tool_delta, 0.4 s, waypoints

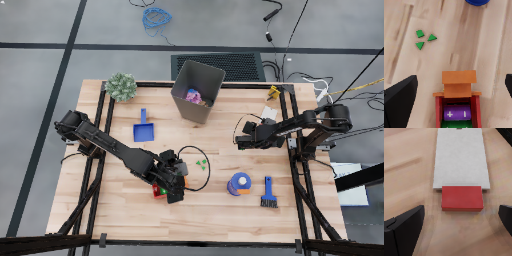R 338 1003 422, 28 75 60, 90 1 -43, 71. L -37 871 175, 48 87 11, 22 0 -98, 79. Camera 1031, 0 92 40, 100 0 0

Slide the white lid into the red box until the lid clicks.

R501501516499501499499 L500500500500500500501
